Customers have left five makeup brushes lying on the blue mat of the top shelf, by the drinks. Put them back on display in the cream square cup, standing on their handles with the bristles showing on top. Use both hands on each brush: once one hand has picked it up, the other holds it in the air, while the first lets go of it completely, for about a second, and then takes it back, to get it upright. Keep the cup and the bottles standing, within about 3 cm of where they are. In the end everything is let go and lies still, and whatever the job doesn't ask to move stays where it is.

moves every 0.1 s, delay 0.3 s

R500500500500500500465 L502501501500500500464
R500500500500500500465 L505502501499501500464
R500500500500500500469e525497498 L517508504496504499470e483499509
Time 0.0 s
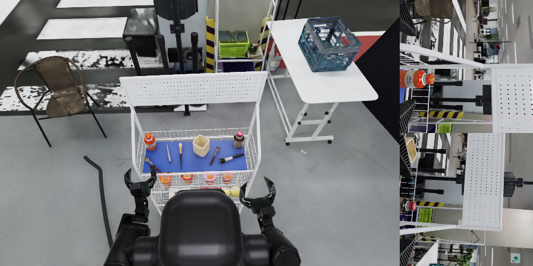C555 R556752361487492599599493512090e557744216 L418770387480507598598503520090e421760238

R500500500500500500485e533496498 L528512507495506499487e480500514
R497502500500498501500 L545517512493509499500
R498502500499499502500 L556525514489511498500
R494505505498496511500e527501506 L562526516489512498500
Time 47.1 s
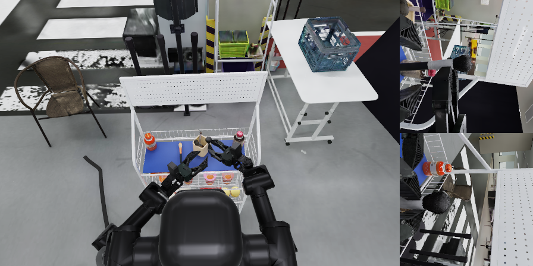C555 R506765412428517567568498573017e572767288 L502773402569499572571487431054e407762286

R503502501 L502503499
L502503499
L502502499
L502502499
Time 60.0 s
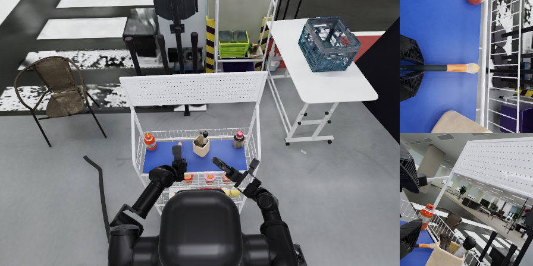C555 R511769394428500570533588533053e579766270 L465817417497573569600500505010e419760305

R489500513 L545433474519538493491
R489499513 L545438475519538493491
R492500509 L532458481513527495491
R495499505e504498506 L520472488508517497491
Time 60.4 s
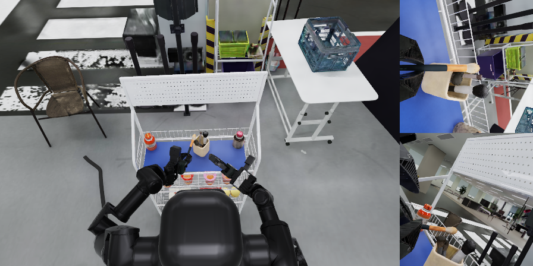C555 R506769399428500570533588533053e578766276 L480789410536554576592495461010e401753301

R498500503e506498503 L510488493504508498491
L502495499e501502498
L501501498
L502498499
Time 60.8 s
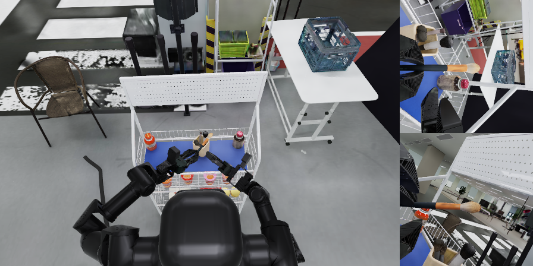C555 R503769402428500570532589533053e577767279 L492773404564538567572500431010e392746300

L502499499
L502499499
L502499499
L502499499
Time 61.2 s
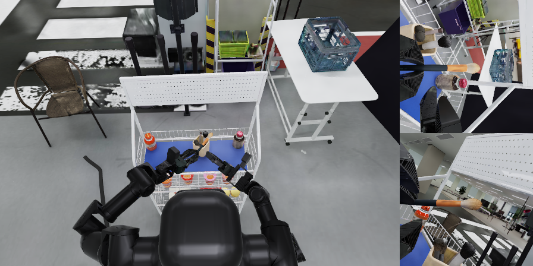C555 R503769402428500570533588533053e577766279 L492773404564537567572500431010e392746300

L502499499
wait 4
R496500507499500500481
R493500514499500501482
R487498519499500502486
R483500522498500502495
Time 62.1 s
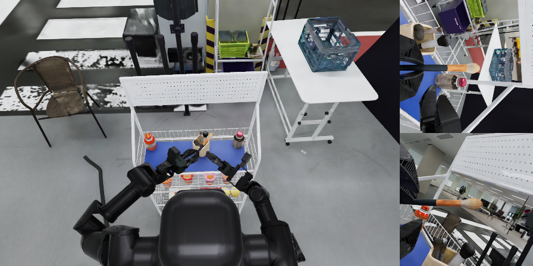C555 R503769403428500570533588533051e577766280 L492773404565537567572500430010e392747300

R488500514e499497518
R495501506e507496509
R499503503499500499465
R497500502500500500465
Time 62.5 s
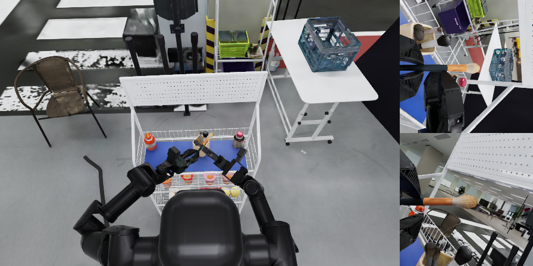C555 R498768410429500570531590532035e573767287 L492773404565537567572500430010e392747300

R499500501500500500476
R500502500499500500493
R500502500499500500493 L499499499500500500536
R500502500500500499493 L498498498500500500536
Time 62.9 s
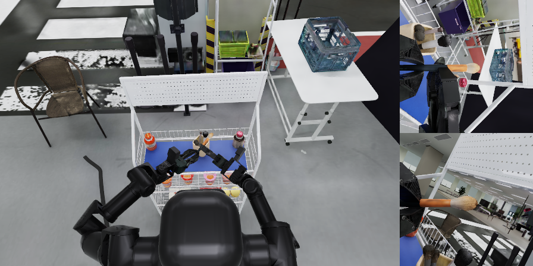C555 R496768411428500570531590532008e574766290 L492773404564537567572500430010e392747299

R500501500509500490493e512496502 L492491493500500500530
R500500500518500482493e516494503 L485486489500500501512
R499497499523500476493 L491477495499500502500
R497498498525499473493 L499470502498500503500
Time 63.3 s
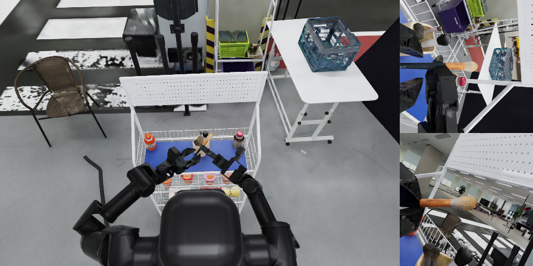C555 R497769411429501570534588534008e575766290 L492772402565537566571499430038e391746299

R498496499526499473493 L511467515
R499498499526500473493 L519472523500499502500
R498498498526499474493 L522490523
R498500499524499475493 L520500524
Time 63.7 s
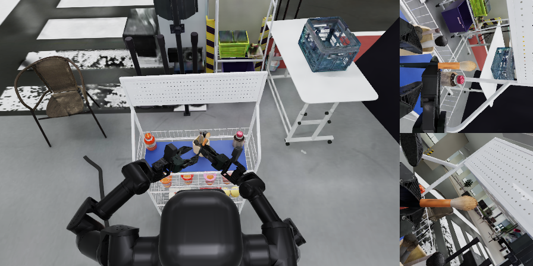C555 R497769412429501570560553560008e581763291 L491762401565540565571499430045e389742302

R500501500514500485493 L511508514499500502493
R500500500505500495493 L504505507499500501493
L500504504500499501460
L501504502500500501460
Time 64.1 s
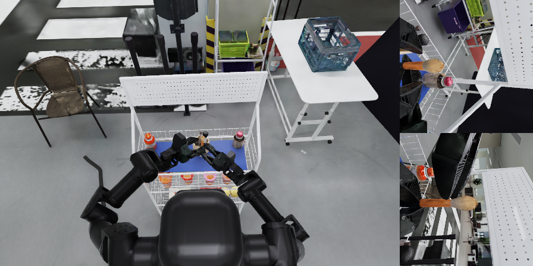C555 R496769411429500570570504571008e584761293 L499758410564541565571500430044e398743313

L500502502500500500472
L501502500500500500490
L501502500500500500490
L500502500500500500490
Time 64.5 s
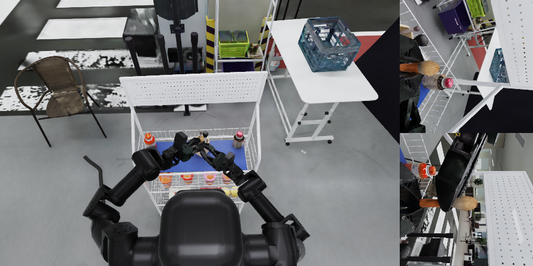C555 R496769411429500570570500571008e585761294 L500759411563542565572500430011e399743314

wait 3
R501500498500500500533
R502500497500500500533
R512500487500500500527
R522501478500500500510
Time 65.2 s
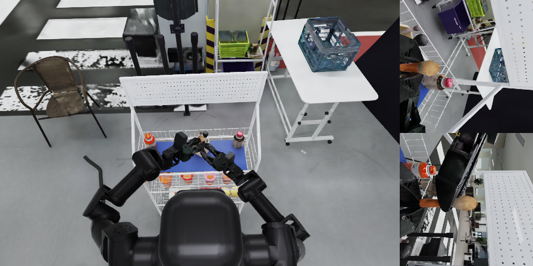C555 R496769411429500570570500571011e586761293 L500759411563542565571500430011e399743314

R527501474 L500500507501500500490
R527500472 L501500513502501501490
R527500472 L502499519504502501490
R526501472 L503499523506502501490
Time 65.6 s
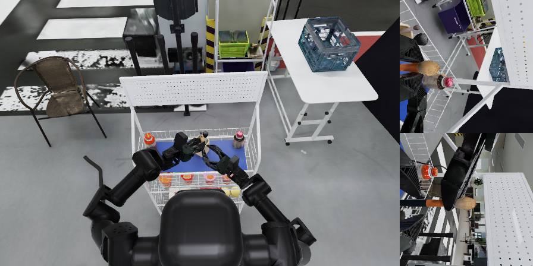C555 R502769405429500570570500571039e591759288 L500759412564542565571500430011e400743314

R518501481 L502502524505502501490
R510501490 L503501524505502501490
R504499496 L500506519504501500490
R502500499 L500513512502501500490
